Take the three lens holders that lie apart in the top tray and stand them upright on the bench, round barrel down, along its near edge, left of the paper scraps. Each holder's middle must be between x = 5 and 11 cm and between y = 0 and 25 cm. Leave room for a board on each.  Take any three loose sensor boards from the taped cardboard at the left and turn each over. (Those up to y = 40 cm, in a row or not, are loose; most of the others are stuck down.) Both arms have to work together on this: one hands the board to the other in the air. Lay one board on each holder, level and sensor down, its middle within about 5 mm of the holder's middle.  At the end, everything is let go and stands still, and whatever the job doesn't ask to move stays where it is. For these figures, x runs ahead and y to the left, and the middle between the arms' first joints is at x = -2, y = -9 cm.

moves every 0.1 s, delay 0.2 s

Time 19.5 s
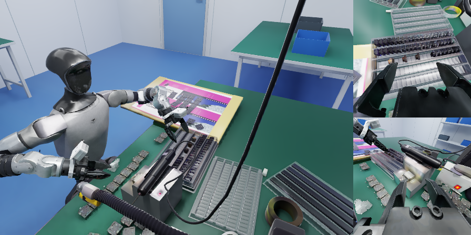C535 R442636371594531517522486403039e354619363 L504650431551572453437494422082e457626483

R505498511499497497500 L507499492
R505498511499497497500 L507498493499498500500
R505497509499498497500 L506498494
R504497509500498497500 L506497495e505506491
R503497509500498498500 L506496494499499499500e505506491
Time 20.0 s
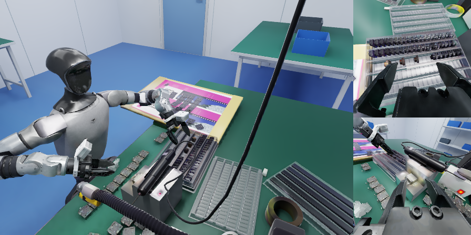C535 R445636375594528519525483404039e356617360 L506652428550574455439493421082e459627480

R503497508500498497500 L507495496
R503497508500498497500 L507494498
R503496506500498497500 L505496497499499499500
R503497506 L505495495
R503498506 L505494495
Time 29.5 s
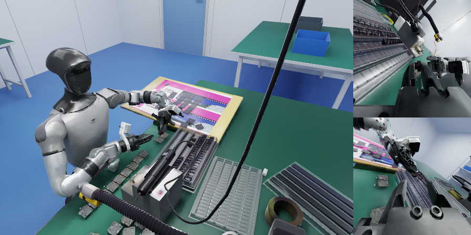C535 R470644428584502554549455426039e408645365 L480645432490518402429429495012e444632490

R503501499 L503497501500499497490
R503501499 L502497501
R502501499 L502498501
hold
hold
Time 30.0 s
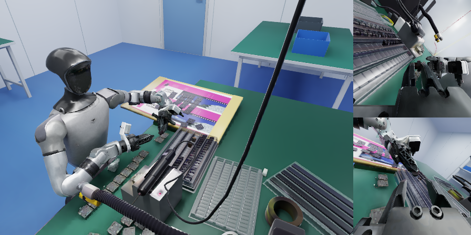C535 R471645428584502554549454426039e408646365 L481644433490517402428431495012e444632490

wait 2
R506500503
R511500506
R514501508
R514503507
R514503508
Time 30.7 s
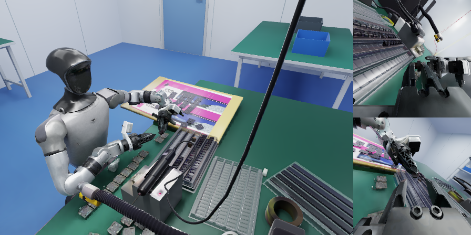C535 R473644430584501554548454426039e410646367 L481644433490518402428431495012e444631490

R514501509
R511502505501499502500
R507502503
R505502502
R503501502
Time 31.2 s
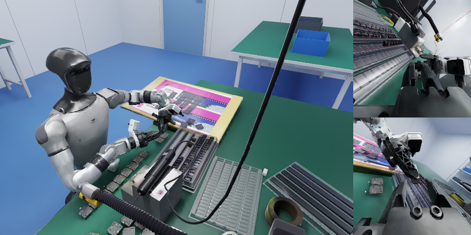C535 R479644433584502554548453426039e415646370 L481644433491518402428431495012e444631490

R502500502
hold
hold
R500500501501500501472
R500500501501500501472
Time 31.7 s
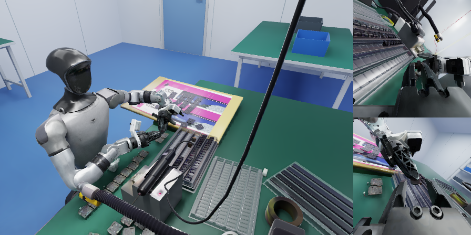C535 R480645433584502554549453426039e416646371 L481644433491518402428431495012e444631490

R500500500500500500484
R501500499500501500492
R501500499500501500492
R500500499500501500492
L499500500500501500519
L499500500500501500519
L499500500500500500514
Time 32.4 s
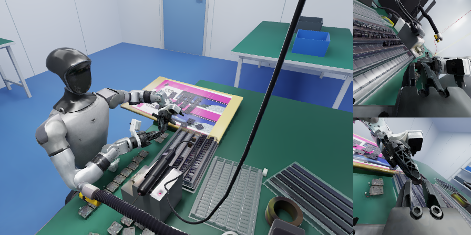C535 R480645434584502554549454426020e416646371 L481644433491517402428431495013e444631490

hold
hold
hold
hold
L501498505
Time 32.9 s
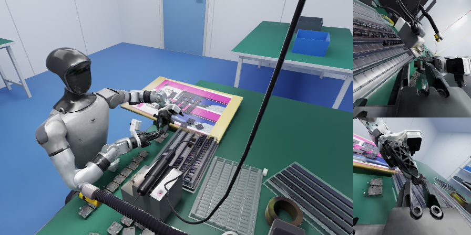C535 R480645433584502554549454426020e416646371 L481644433490518402428431494029e444631490

L501498511
L503498516
L503498518
R495502502500499501490 L507499512502499499500
R489504503499498502490 L511501507503498499500
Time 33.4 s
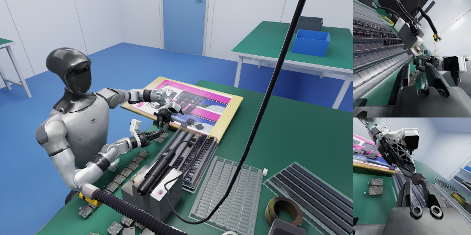C535 R480645434584502554549454426020e416646371 L481643436490517402428431495029e444630491

R485506505499497503490 L514502502504498498500
R486505505499497503490 L512505502504498499500
R488506507498496505490 L511505501507496499500
R488508509497495508490 L512506500509494498500
R488509511497494509490e500502504 L513505499510493497500
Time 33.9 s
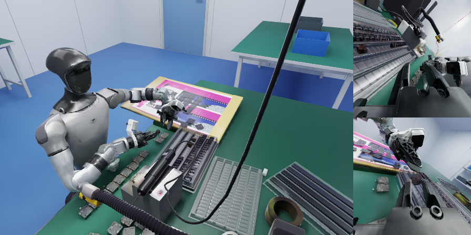C535 R476646435582506557553455428020e414646371 L486643438493520402427433491029e446628490

R488508511497494509490e500502505 L513501498509494496500
R490508511497494509490 L513501498509494496500
R490508511497494509490 L513502498509494496500
R489509512497494509490 L513503498509493497500
R490508511497494508490 L513502499509493497500
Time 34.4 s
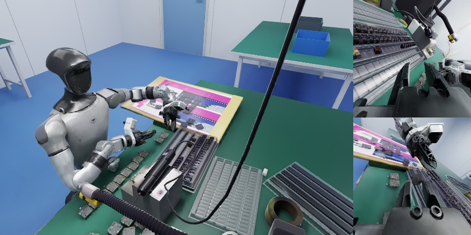C535 R471650439576518563564459435020e415646372 L491645438503534406426438475029e447627490

R490509511497494509490 L512502498509494497500
R490509511496494509490 L513502498510494496500
R490509512497493510490 L513503498510493496500
R491509511497494509490 L511505498510494497500
R491510510497494509490 L511505498509494497500
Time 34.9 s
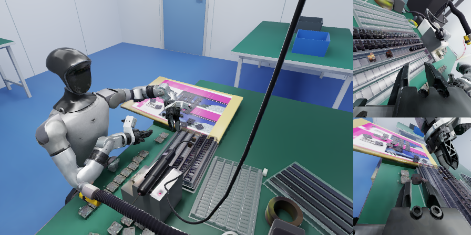C535 R466653444566531568575465443020e417646374 L497646437515546412426447460029e450626489

R492512510496494509490 L511506498509494498500
R492512510496494510490 L512505498510493497500
R492512510496495509490 L511506498509493498500
R492512510496495509490 L510506498509494498500
R492513510496494510490 L511507498510494498500
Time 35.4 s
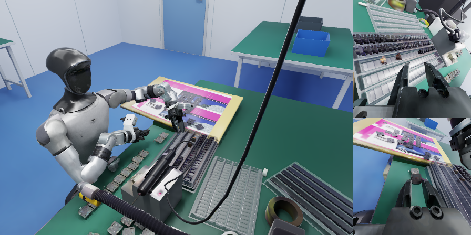C535 R462657449554541573584473453020e420645377 L502647436526556421428457446029e452626487

R492513510496494510490 L511507498510494497500
R493512509497495509490 L510507498510494498500
R495508506498497506490 L506506499506496499500
R496508505498497506490 L506504499506496499500
R496508506497496506490 L506505499506496499500
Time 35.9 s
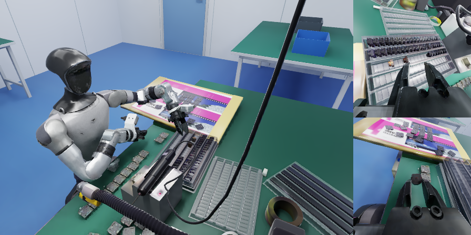C535 R458661454542551575590482461020e423644380 L507649435535564432432468434029e456627484

R495509507497496507490 L507505498507496498500
R496509506498497507490 L507505499506496498500
R496509505498497506490 L506505499506496498500e504496498
R497507505498497505490 L506503498505497498500e504494499
R497506504499497504490 L505502497504498499500
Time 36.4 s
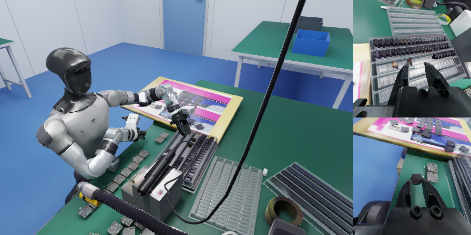C535 R456664456534557575593488466020e425643383 L510651435541569440435476428029e458628481

R497506504499498504490 L505502498503497499500
R497506503499498504490 L505503500504497498500
R498506503498498504490 L504504499504498499500
R498506502499498504490 L504502498503498498500
R498506503499498503490 L503502499503498499500
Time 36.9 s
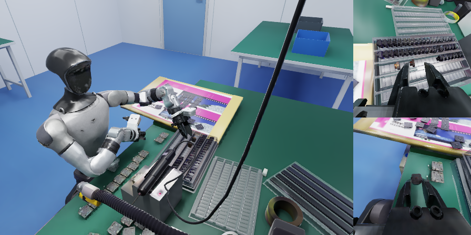C535 R455667457528560575595493470020e426642384 L511652434545572446438481424029e459627481

R498505502499498503490 L503503500503498499500e501497500
R498505502499498503490 L503502499503499499500e502495500
R498504503499498503490 L503502498503498499500
R498505503499498503490 L504501499502498498500
R498504503499498503490 L504501499502498498500
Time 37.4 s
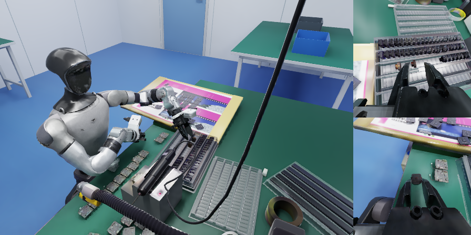C535 R455669458524562575596496473020e427642385 L512654434547573451440486422029e460627480

R498505502499498503490 L504502499503498498500
R498504503500498503490 L504502499503498499500
R499504503500498503490 L503501498503499499500
R499503503500498503490 L503502499
R499502502 L502501499
